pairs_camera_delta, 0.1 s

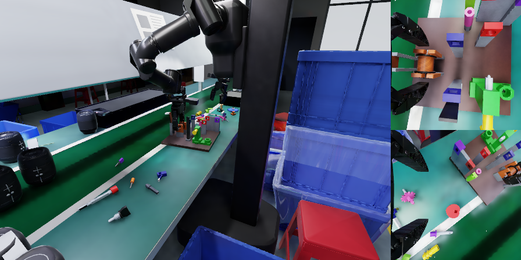R 149 -192 1451, -27 94 22, -49 -33 80, 105. L -102 -15 1248, 2 90 43, -29 42 -86, 86. Camera 533, 0 -92 -38

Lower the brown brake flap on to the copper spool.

R: position x=+0 y=+0 z=+0 rotation rx=+0.0 ry=+0.0 rz=-0.1 | L: position x=+0 y=-4 z=-2 rotation rx=+0.0 ry=+0.1 rz=+0.0 grip=+1
